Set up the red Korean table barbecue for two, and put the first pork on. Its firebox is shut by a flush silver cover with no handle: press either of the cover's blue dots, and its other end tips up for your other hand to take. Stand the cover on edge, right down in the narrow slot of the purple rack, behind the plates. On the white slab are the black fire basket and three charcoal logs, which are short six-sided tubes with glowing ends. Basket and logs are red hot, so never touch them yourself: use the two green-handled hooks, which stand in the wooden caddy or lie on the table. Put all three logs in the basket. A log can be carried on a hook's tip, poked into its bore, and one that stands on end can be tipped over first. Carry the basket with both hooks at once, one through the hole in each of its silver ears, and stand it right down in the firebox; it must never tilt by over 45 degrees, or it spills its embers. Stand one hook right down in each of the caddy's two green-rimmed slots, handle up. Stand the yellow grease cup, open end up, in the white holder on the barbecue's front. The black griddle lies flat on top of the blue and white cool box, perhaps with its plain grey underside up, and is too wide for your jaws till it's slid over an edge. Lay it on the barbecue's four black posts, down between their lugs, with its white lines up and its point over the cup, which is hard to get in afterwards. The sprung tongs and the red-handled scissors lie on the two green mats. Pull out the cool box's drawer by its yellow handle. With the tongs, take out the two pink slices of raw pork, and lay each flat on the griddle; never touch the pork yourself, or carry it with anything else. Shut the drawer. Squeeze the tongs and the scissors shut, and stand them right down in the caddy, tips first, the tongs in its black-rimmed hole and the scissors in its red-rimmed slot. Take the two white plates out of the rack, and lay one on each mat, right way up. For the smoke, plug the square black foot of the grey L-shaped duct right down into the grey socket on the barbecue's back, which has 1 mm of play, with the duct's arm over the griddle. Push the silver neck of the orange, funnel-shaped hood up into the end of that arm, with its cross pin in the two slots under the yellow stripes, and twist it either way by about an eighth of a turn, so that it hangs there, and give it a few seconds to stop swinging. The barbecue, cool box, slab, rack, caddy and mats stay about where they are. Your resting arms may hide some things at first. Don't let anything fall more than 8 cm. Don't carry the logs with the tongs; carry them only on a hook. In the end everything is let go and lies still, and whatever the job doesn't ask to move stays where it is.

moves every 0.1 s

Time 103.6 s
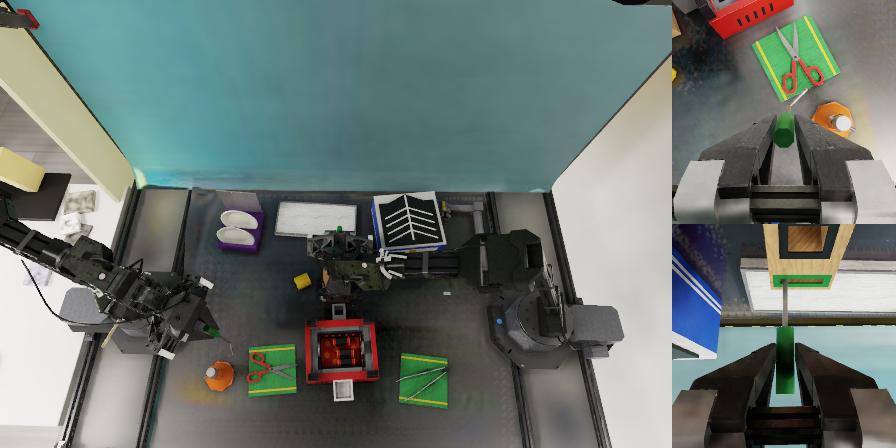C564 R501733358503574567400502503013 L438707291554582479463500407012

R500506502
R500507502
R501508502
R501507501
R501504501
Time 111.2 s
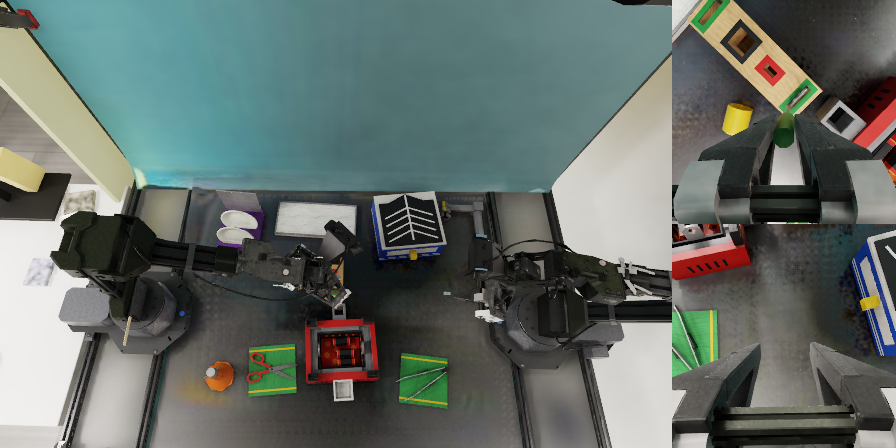C564 R561707315443582508515501599036 L495724326527592527569501428012

L500508499
L500508499
L499510498
L499508499
L500508499
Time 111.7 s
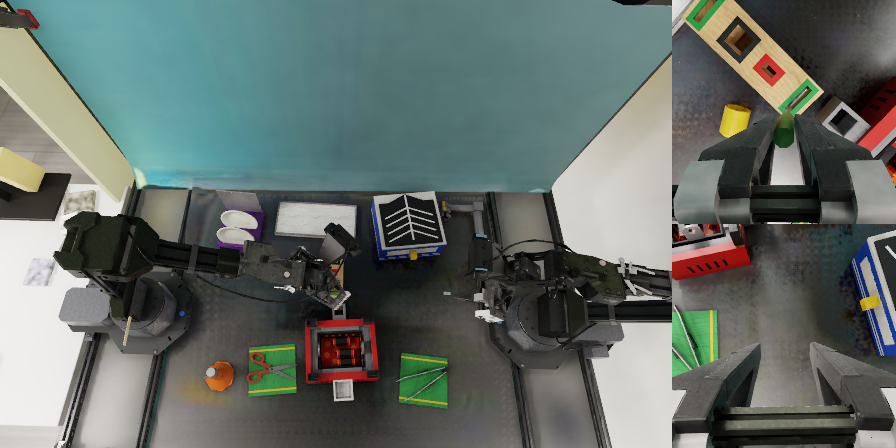C564 R561707315443582508515501599036 L495727326527593527569501428012

L500509498
L500508498
L500509499
L500510498
L500509498
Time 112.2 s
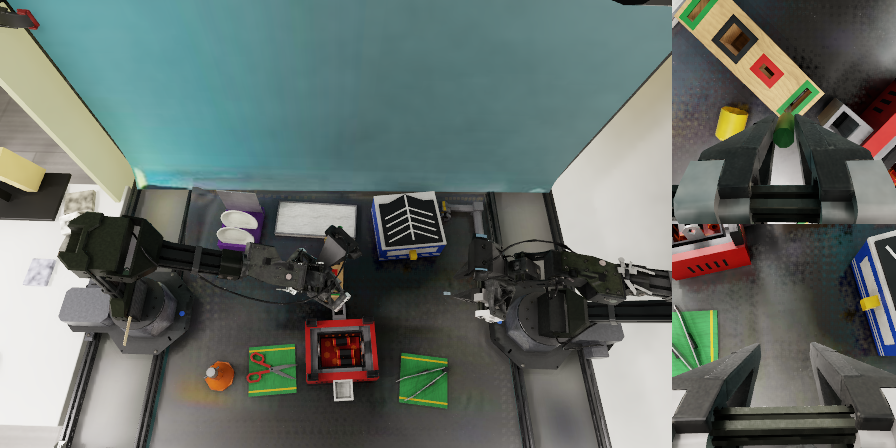C564 R561707315443582508515501599036 L495730326527593527569501428012

L500509499
L500510498
L499510499
L499509498
L499510499
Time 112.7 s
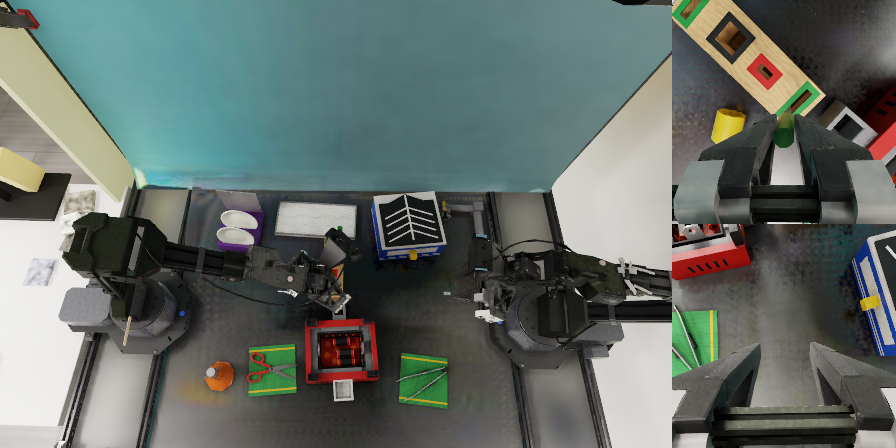C564 R561707315443582508515501599036 L495733325527593527569501428012

L499510499
L499506498
L499503498
L499502499
L499502499
L499502499
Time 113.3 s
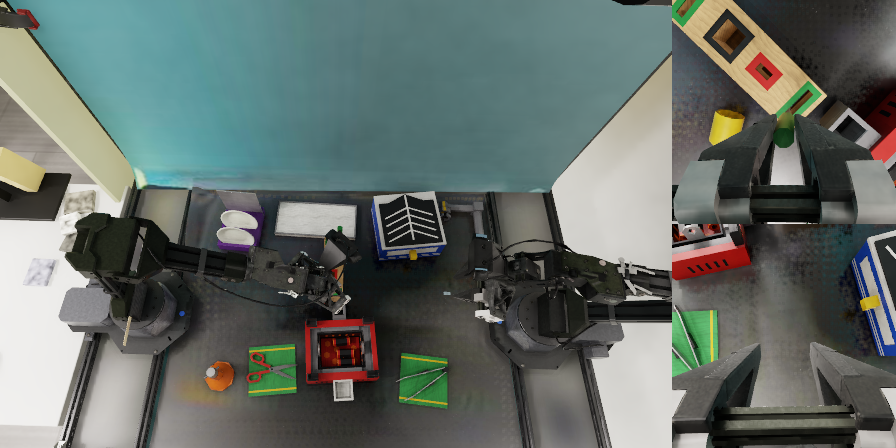C564 R561707315443582508515501599036 L495735326527593527569501428012

L499502499
hold
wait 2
L500500499500500500525
L500501499500500500525
L501500499500500500519
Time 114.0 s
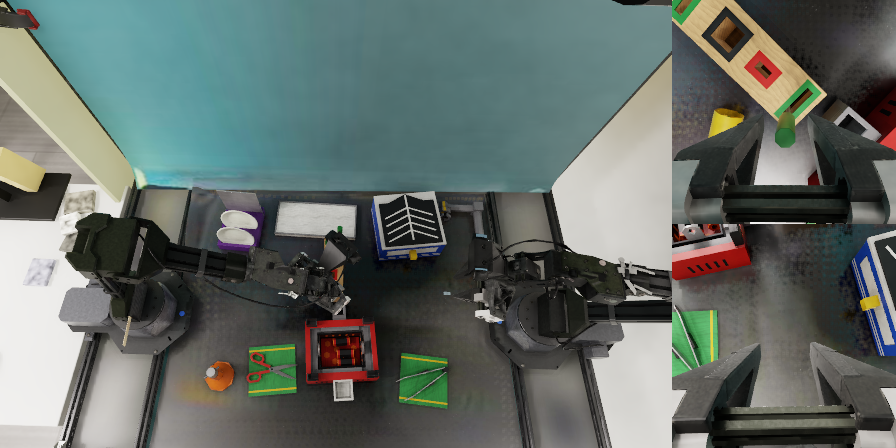C564 R561707315443582508515501599036 L495735325526593527569501428032

hold
hold
hold
hold
L498488497
L495476494
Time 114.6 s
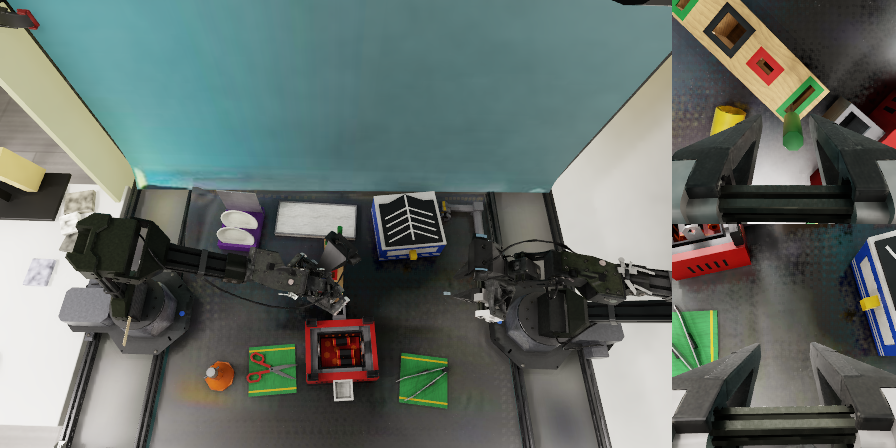C564 R561707315443582508515501599036 L494735325524593527569503428035

L495457492
L496443491
L497444496499502497500
L497450500499503498500
L488465506499507498511
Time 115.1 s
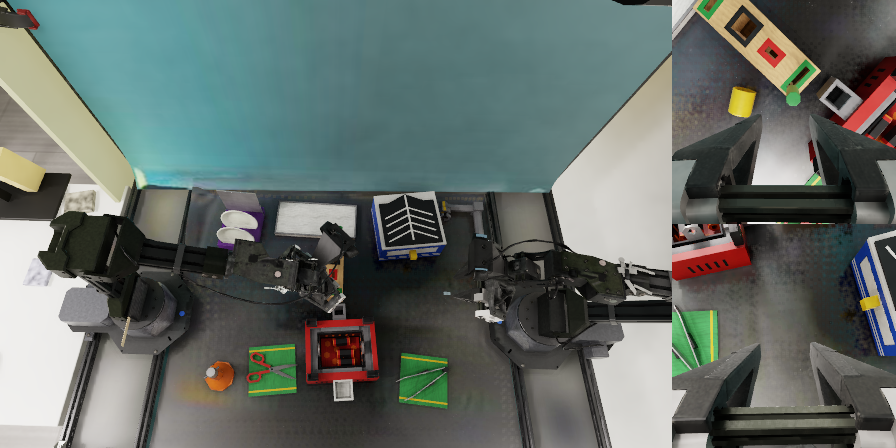C564 R561707315443582508515501599036 L491719322525593526568503426035

L479477513499510499511
L469501521498512499513
L463523524498513500508
L467545522498511500507
L473559517498510500500
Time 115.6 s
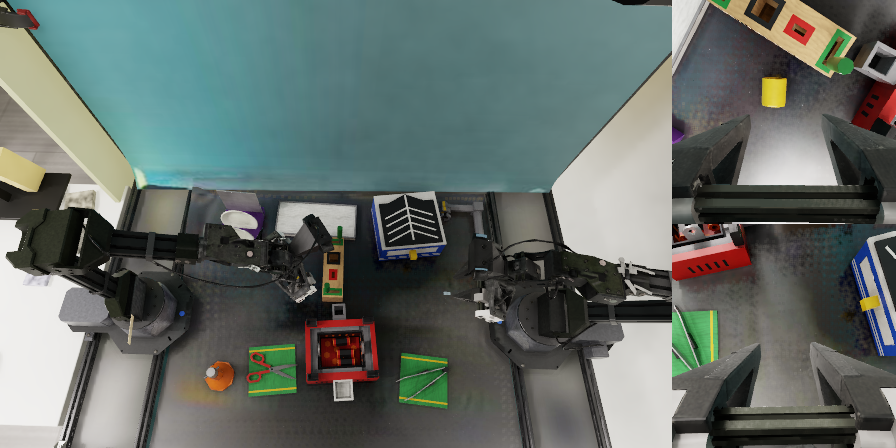C564 R561707315443582508515501599036 L479725329529594518550502413054

L482564512499507499500
L488566509499504500500
L493554505
L495542504
L496524504
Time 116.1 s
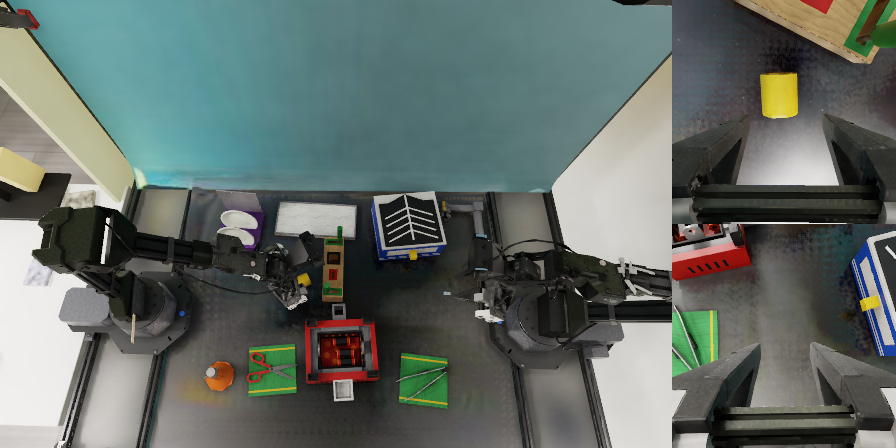C564 R561707315443582508515501599036 L475747330531594515544501410055

L497511504
L497505503
L497503504
L497503504
L498502503
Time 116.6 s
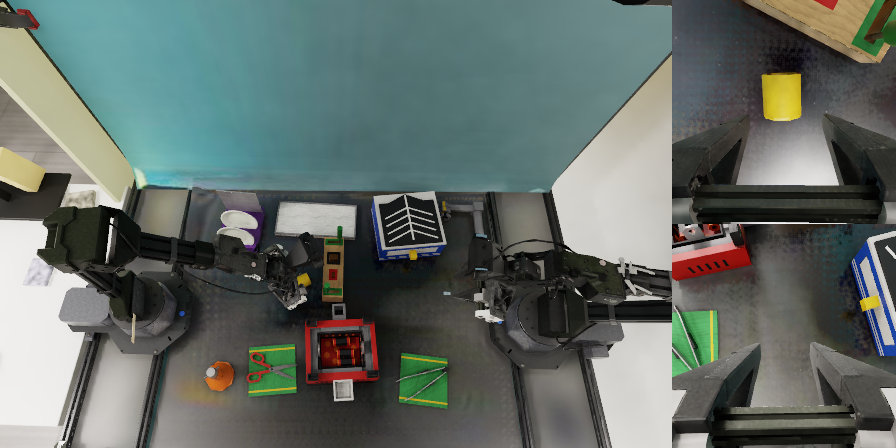C564 R561707315443582508515501599036 L475748331530594516544501410055

L499501502
hold
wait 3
L502506501500501499500
L503513503
L505516504
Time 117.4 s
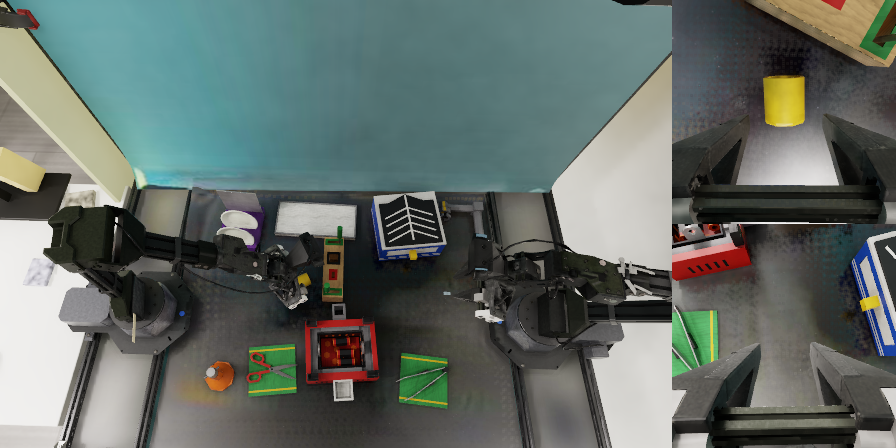C564 R561707315443581508515501599036 L475751332531594515544500410055

L506516504
L505514504
L506511503
L506505502
L505501502
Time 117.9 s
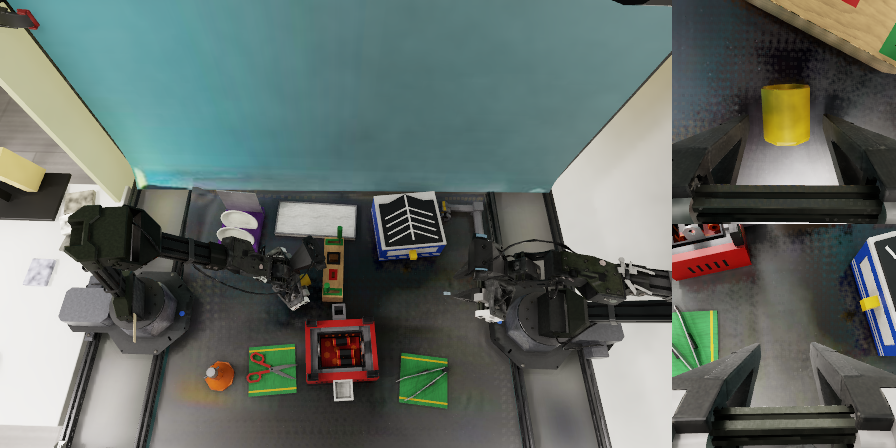C564 R561707315443581508515501599036 L476757333530594515544500410055

L505498501
L505497502
L505497501
L505496501
L504497501500500499460
L502499501500500499460
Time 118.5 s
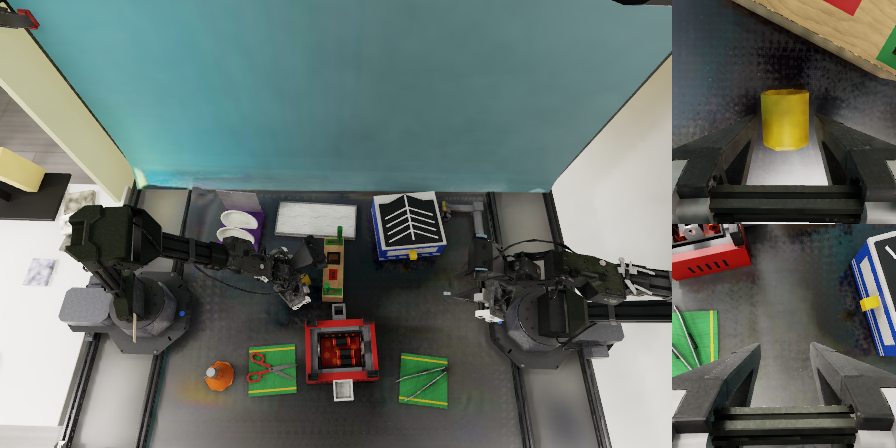C564 R561707315443581508515501599036 L477757333531594515544500410036

L502498500500500499460
L501499500500500500471
L500499500500500500472
L500500500500500500472
L502487500500500499490
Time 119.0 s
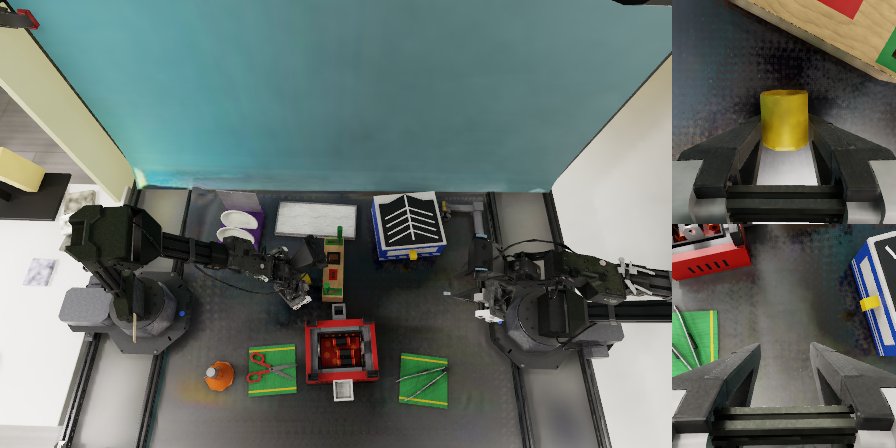C564 R561707315443581508515501599036 L477757333531594515544500410029

L502475500500500497490
L502473499501501498490
L500480500500500500490
L500489500
L500494500
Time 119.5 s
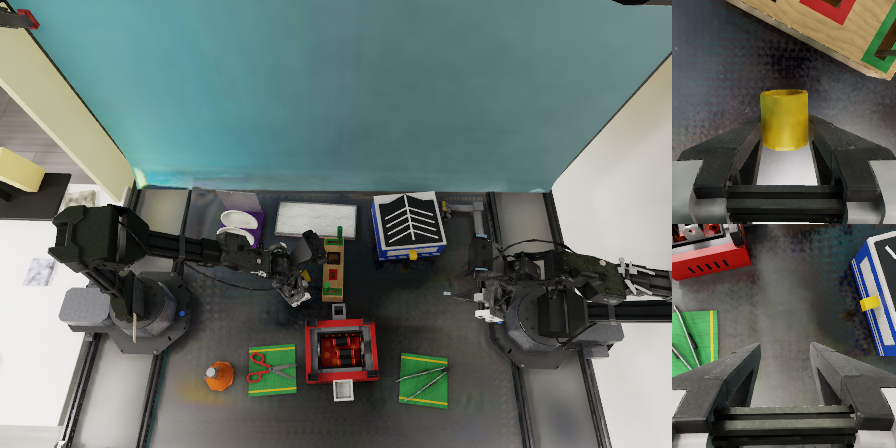C564 R561707315443581508515501599036 L477750333530594515544500410029

L501495500
L502496500
L501496500
L502496500
L501496500
L501498500
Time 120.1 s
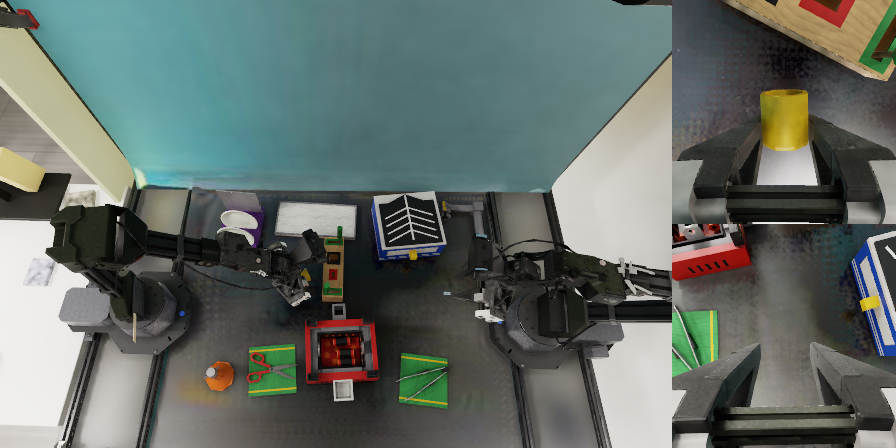C564 R561707315443582508515501599036 L477749333531594515544500410029

hold
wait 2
R488499504 L504490503502501499490
R477497508500499500500 L508479507504500497490
R459494515501498500506 L515463514506500493490
R447491519500498499506 L519454518508500491490
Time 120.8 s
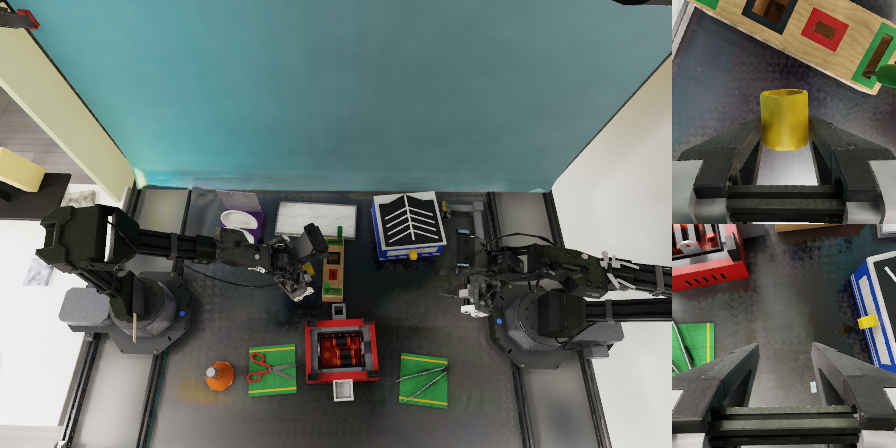C564 R552707318444583507512500599039 L480741336536591519543502410029

R437489522500497499508 L527451522510503484490
R434489523500497500506 L533453525511505478490
R432488524500497500507 L536465519510509474490
R432487524500497500505 L537475512509512472490
R435487523500497501500 L531484501507515473490
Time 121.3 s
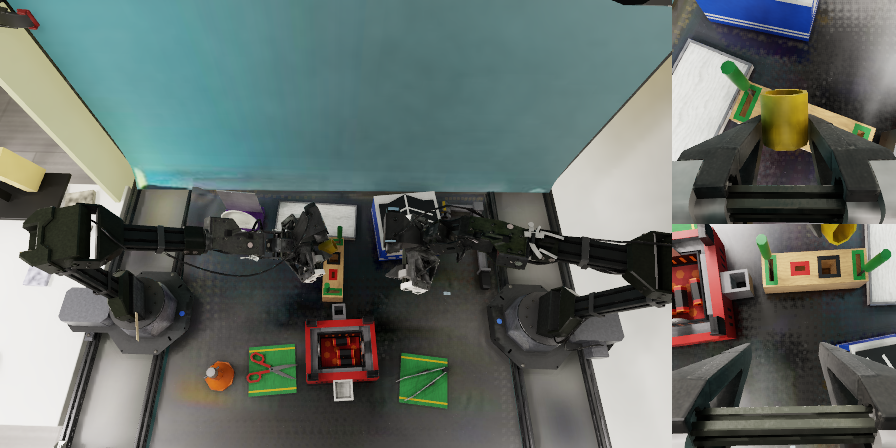C564 R526705327447585504507500600049 L494724343565572525535502406029

R439486521501497501500 L525491495506517474490
R454487517500498501500 L518493490505517474490
R465488512500498501500 L513492487505516474490
R482489508 L507488483503516475490
R493490504 L502485481502515476490
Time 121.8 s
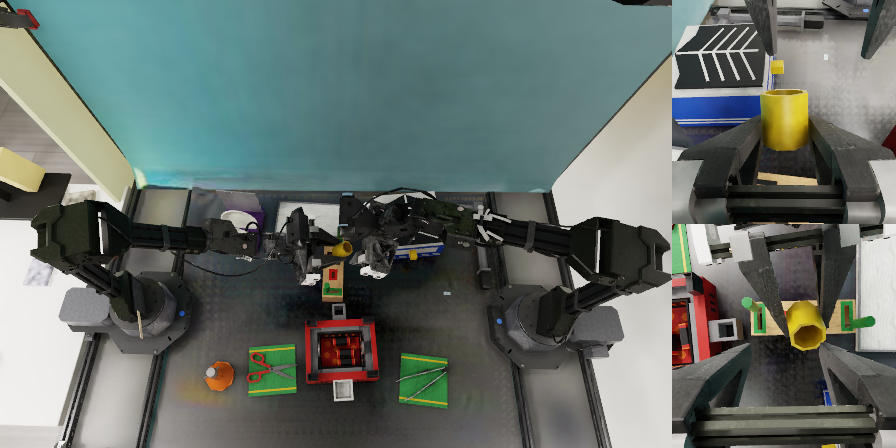C564 R507703334448585501503501600050 L504715338594532507507501400029

R499489502 L498487484501512482490
R500490501 L496491488501509488490
R500491502 L497500493500505495490
R500492501 L497506497
R501493501 L497510499
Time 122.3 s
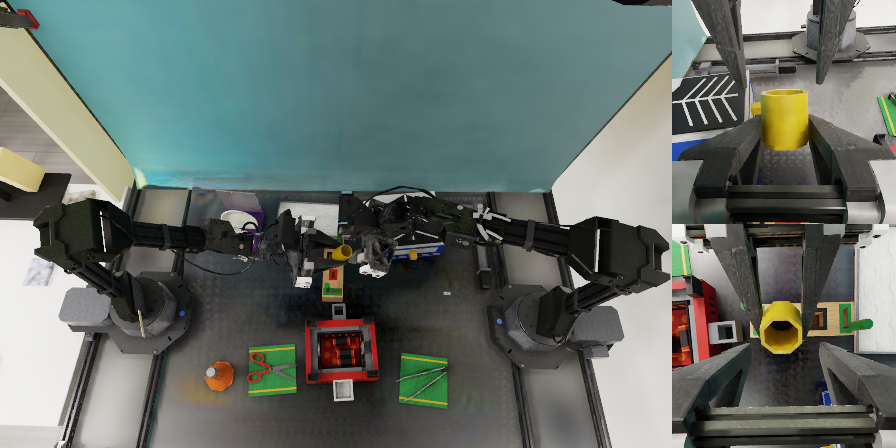C564 R506703334448585501503501600050 L504709333599516497496503400029

R501494500 L497510501
R501495500 L497510501
R500496499 L497510501
L498508501
L499505501
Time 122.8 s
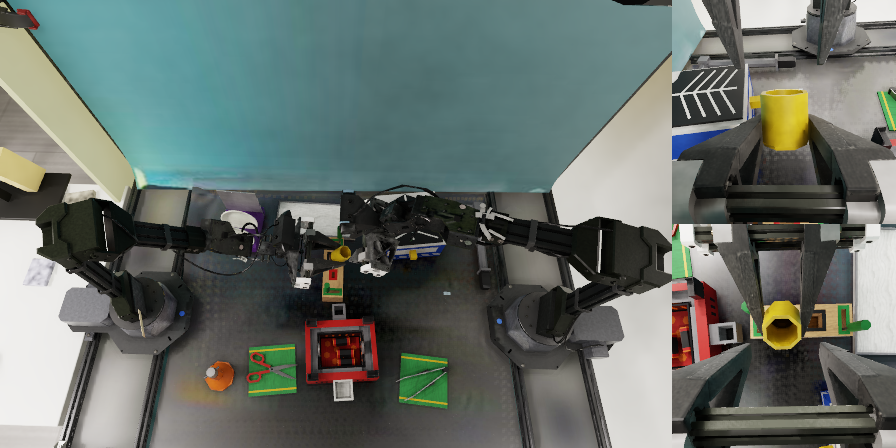C564 R507701334447585502503500600050 L503711334598518497496502400029

L499502499
hold
hold
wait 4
R496506499501499500500
R493511498
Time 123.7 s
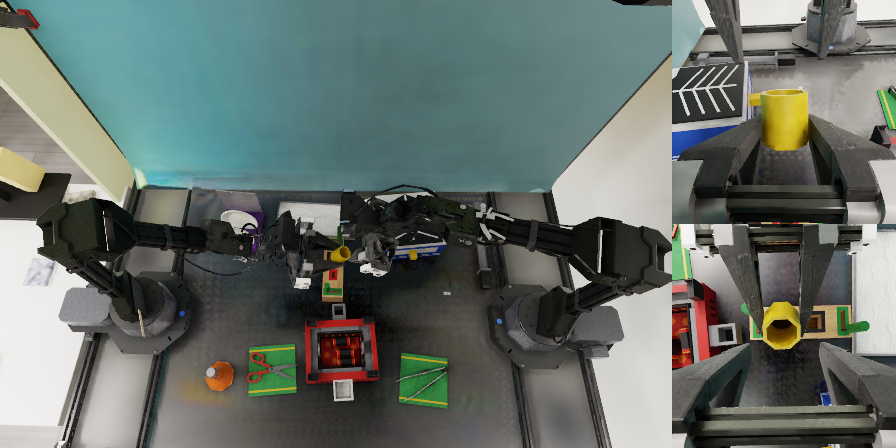C564 R506701334446584502504500600050 L503711334598518497497501400029

R492512498
R493517496500498499500
R493518497
R494519496
R496519496
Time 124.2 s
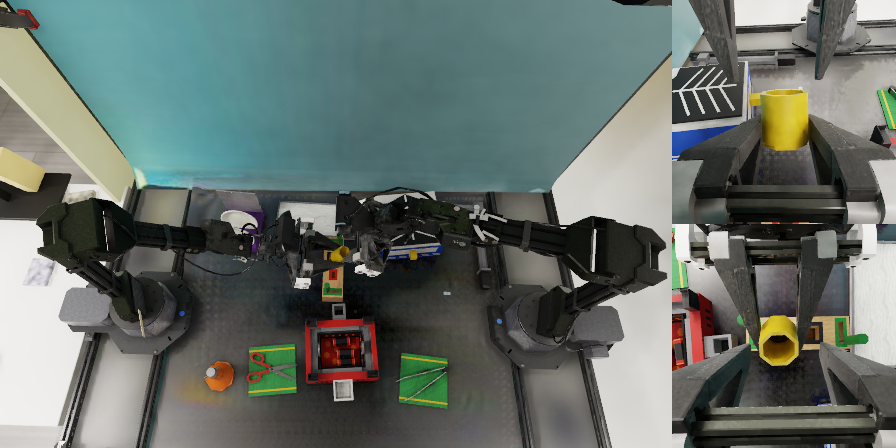C564 R503703335444583503503499600050 L503711334598518497497501400029

R496518496
R496519496
R497520496
R497518495
R499515496
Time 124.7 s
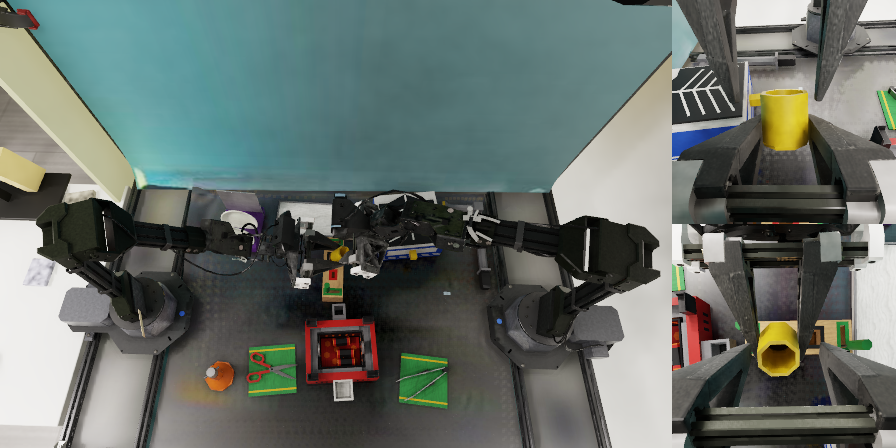C564 R501705335444583503503499600050 L503711334598518497497502400029

R500513496
R501513495
R501512496
R501512496
R501509496
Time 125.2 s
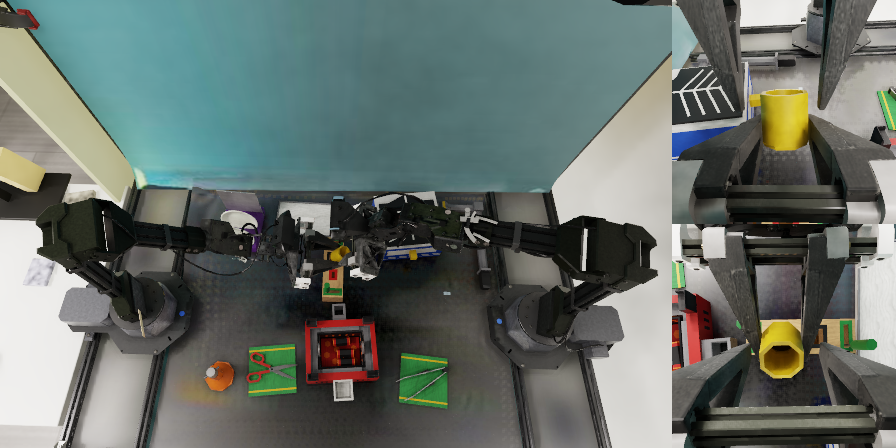C564 R501707334445583502502499600050 L503711334598518497497502400029

R501507498500500499460
R501505499500500500460
R501502500500500500464
R500501500500500500471
R501500500500500500471
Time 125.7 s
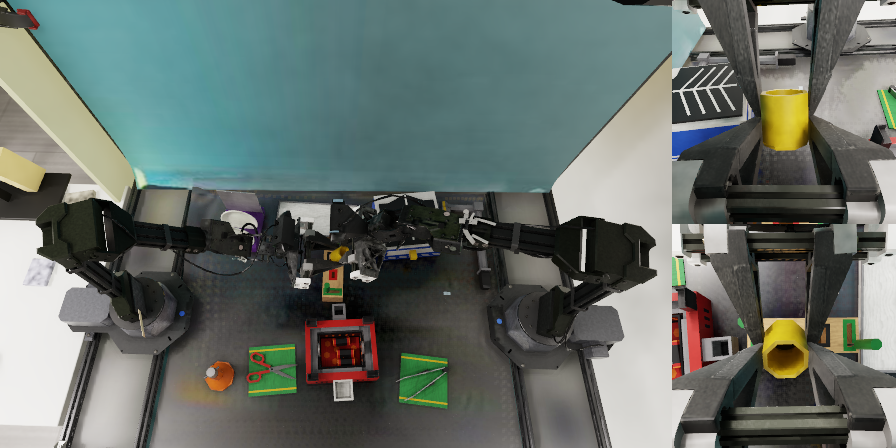C564 R501708334445583502502499600030 L503711334598518497497502400029

R501500500500500500471
R501500501
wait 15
L500500500500500500522
L501500500501500500522
L489498500500500500518
L478496501
L470496504501498502500
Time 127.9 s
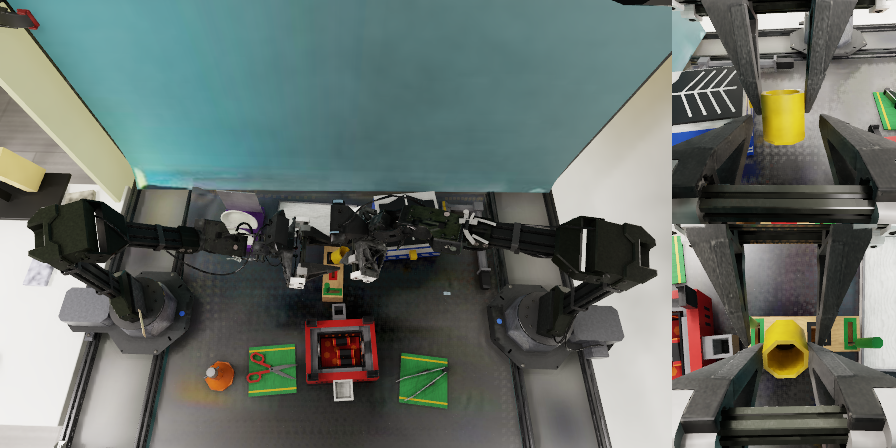C564 R502709334446584502502499600030 L499709333599517497496502400050

L468497509502495503500
R503493498 L473498517504490507500
R507488496500499500490 L477498523505486510500
R506491486501495497490 L471498527504481516500
R504497477502492496490 L463498528503479519500
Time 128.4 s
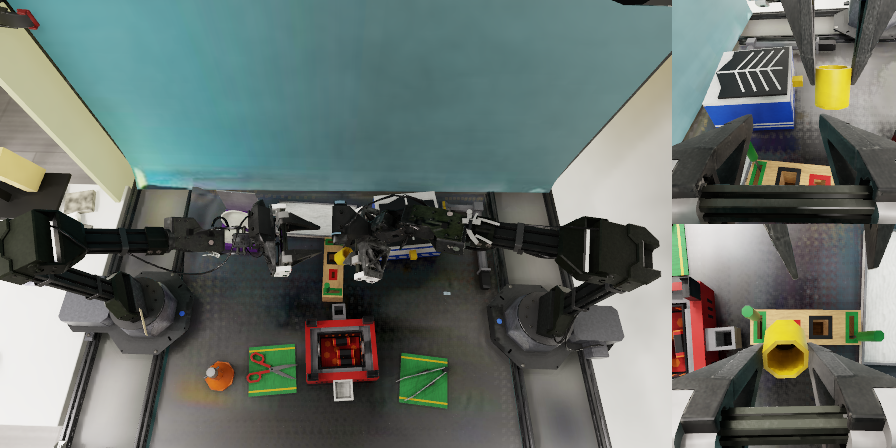C564 R503708333447585501500499600030 L490705341596524514512508401050

R500501459504486493490 L449501519499479523500
R498502447505482491490 L440505509495481526500
R498502435506478488490 L435508497491484526500
R497502431506476486490 L434511491490487526500
R497504429506476485490 L435514478487493525500
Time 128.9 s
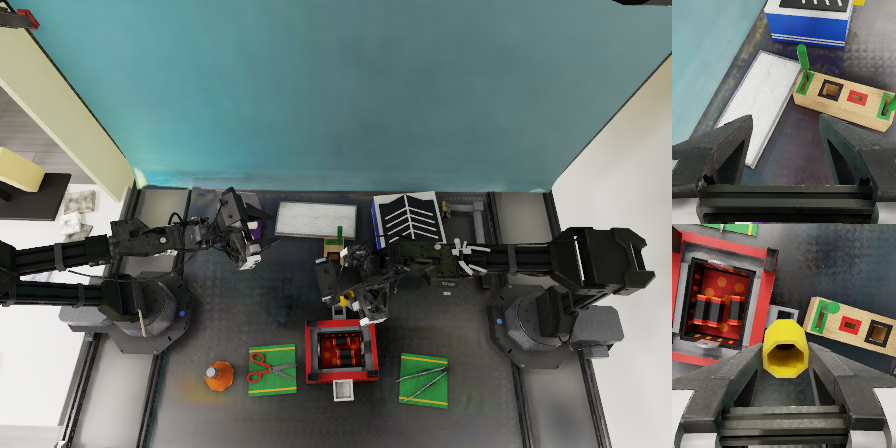C564 R504710307465593494470495595030 L462703346573557537537511408050

R497504428506476486490 L437516468485498524500
R497508429507475486490 L446516462484503520500
R498511431507475486490 L454515462485505517500
R498521435506477487490 L466514469489505514500
R499529439505479488490 L475513476491505511500
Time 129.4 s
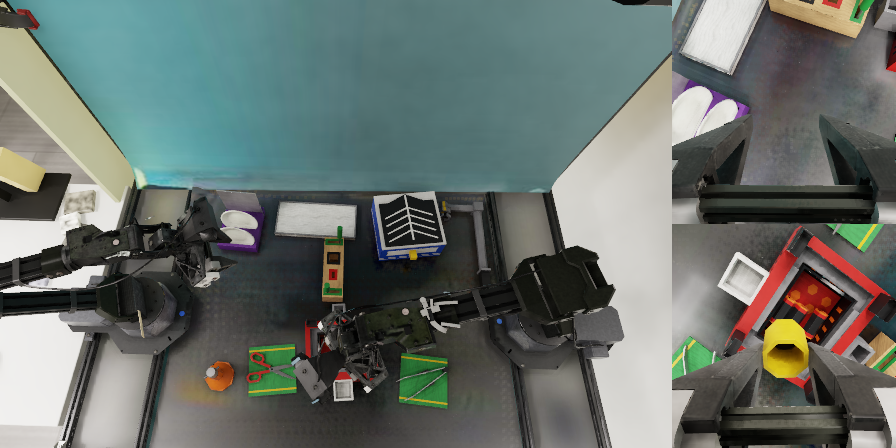C564 R504718278489599494436497577030 L442705333560577522533501406050

R499538454504484490490 L486512486495504508500
R498543467503488493490 L493510494497502506500
R497536482502494497490 L496510499499500505500
R496529492 L497509500499500505500
R498516497 L498509500500501505500
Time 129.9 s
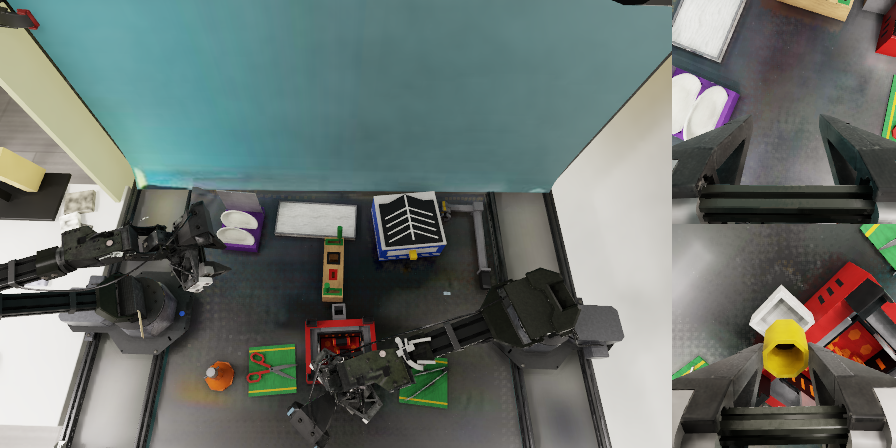C564 R503733267497600497427500568030 L440705330558579519531500405050

R500508498 L498508500499501504500
R501502499 L499508500500500504500
R502501499 L499505500
R502501499 L500503500
R502501499
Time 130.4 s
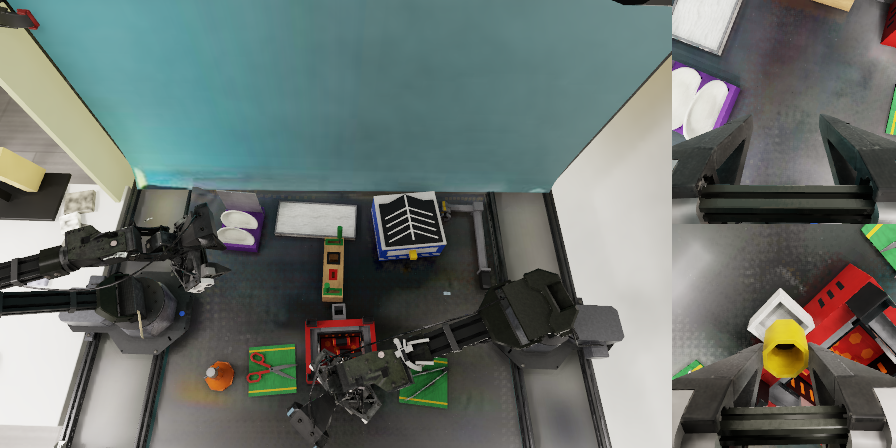C564 R503734267497600497427500568030 L440707330555581519531501405050

R502500499
R502501498
hold
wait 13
R499503501
R499506501499499501490
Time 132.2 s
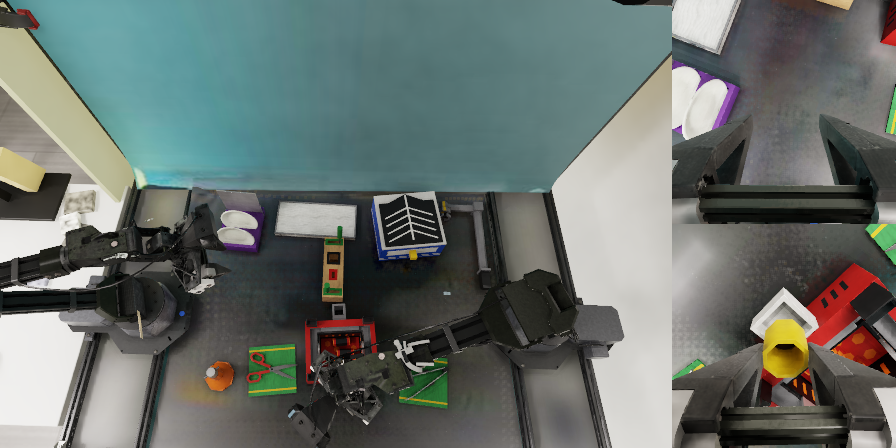C564 R503735267498600497426500568030 L440708330555582519531501405050

R499506500
R500505502
R501504503
R502503502
R502503502
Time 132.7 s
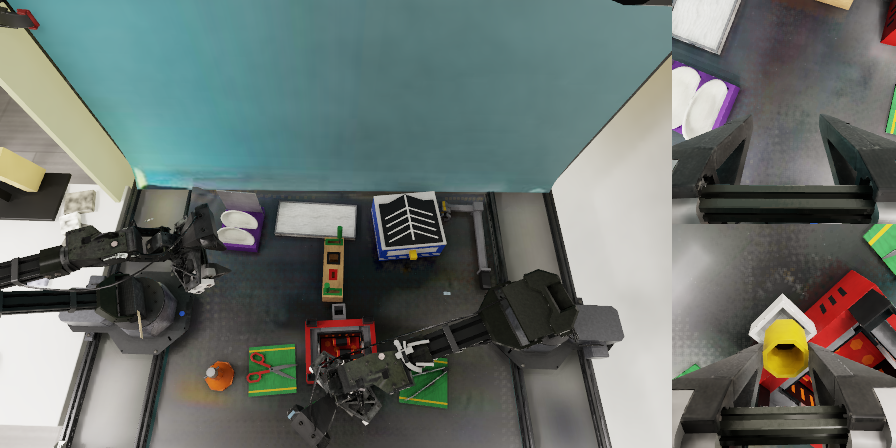C564 R503735266496600496426500567030 L440708330555582519531501405050

R502503502
R502502501
R501505502
R500507501
R500507501
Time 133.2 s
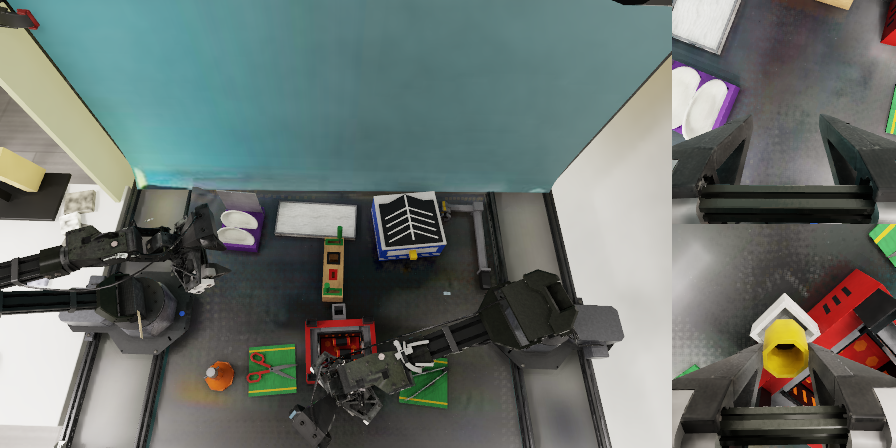C564 R503737266497600496425500567030 L440708330555582519531501405050

R500507501
R500508501
R499507501
R500508501
R500509501
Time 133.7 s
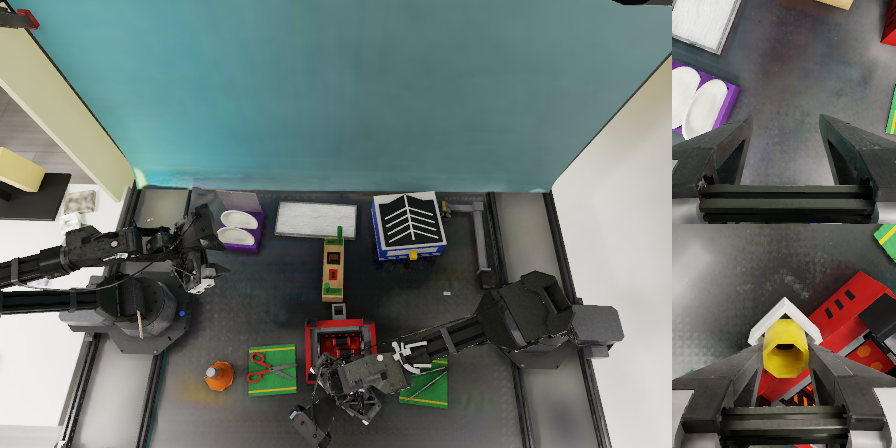C564 R503740266497600496425500567030 L440708330555582519531501405050

R500508502
R500504501
R500502501
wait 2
R500501500500500499514 L503501498502506501500
R499500501500501500513 L505503496505512503500
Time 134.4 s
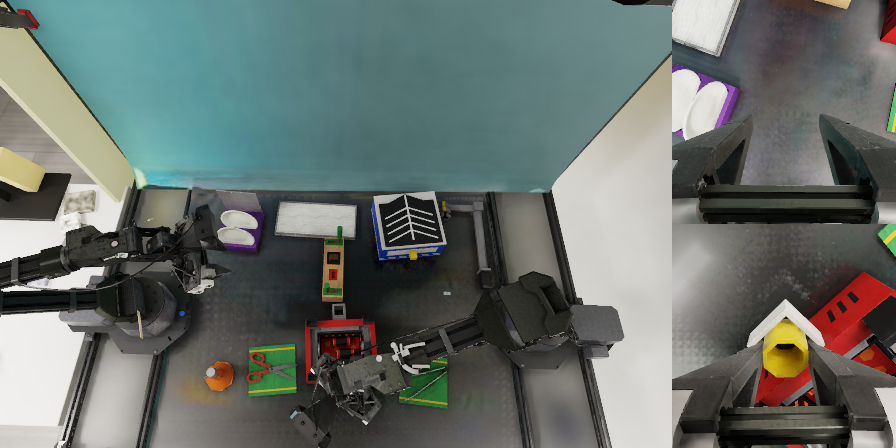C564 R503742266497600496425500567031 L440708330555582518529502404050

R499487501500501500511 L509506493509520506500
R500474501 L513508491511525508500
R504455503499502503500 L515508489512528508500
R508440504497503506500 L516507488512529508500
R522433510494507510500 L515506487513529507496
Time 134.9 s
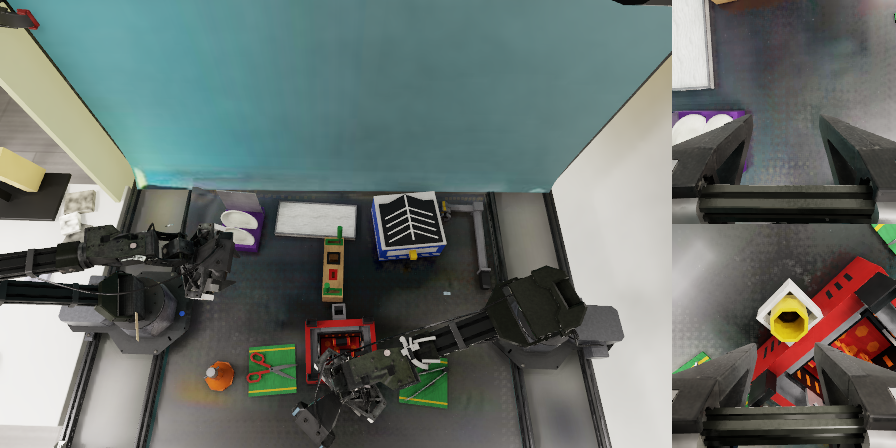C564 R507730268496600495427501568042 L445712326550586511486521403049

R537438515493511512500 L515507486512529507500
R551452521491514514500 L515506486512530506500
R560465523490515515500 L514507486512530506500
R565478526489516516500 L514507485512530505500
R567487526489517516500 L513508485511530505500
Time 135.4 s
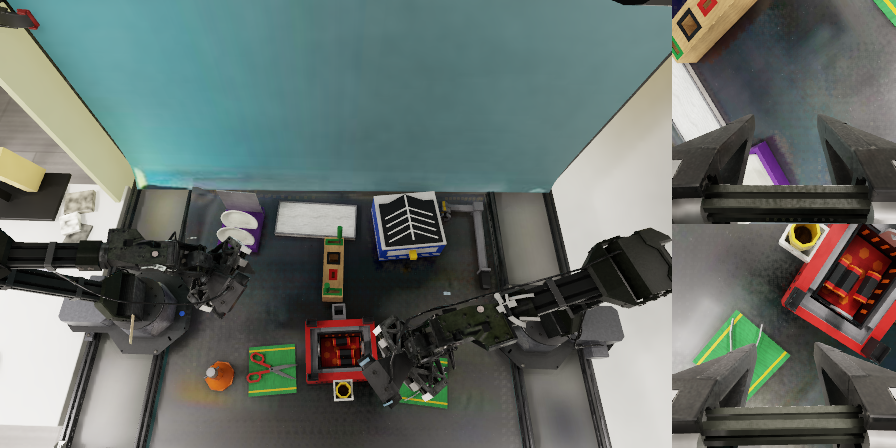C564 R530713277474595485443497582042 L450717319544590506441534427047

R567492527489517515500 L513507484511530504500
R567495525490516515500 L512509484511530505500
R561496524491515513500 L512509482510530504495
R556495521492513512500 L511509482510530504495
R542496516494510509500 L510509482510530504500
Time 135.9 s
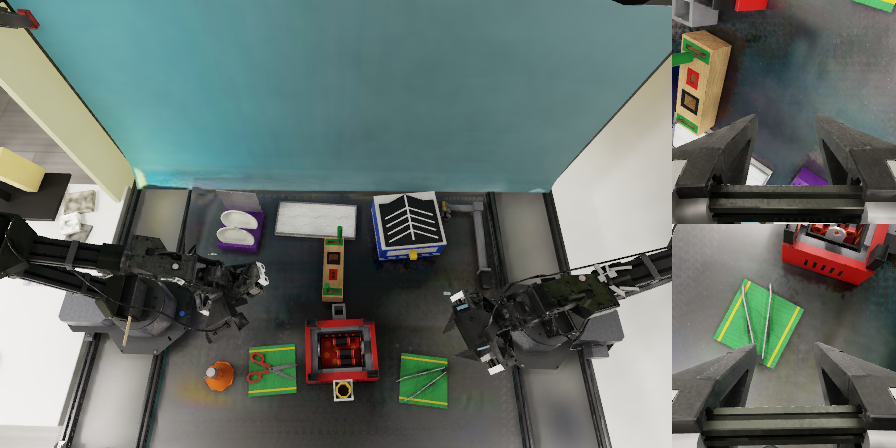C564 R556708286451585481463499593042 L454722313538592502414537465043

R530498512496508506500 L509510481510531504500
R515500506498504502500 L509510481510531503500
R506504502 L509510481509531503500
R501505500 L507510481509531503500
R500505499 L507511480508531503500
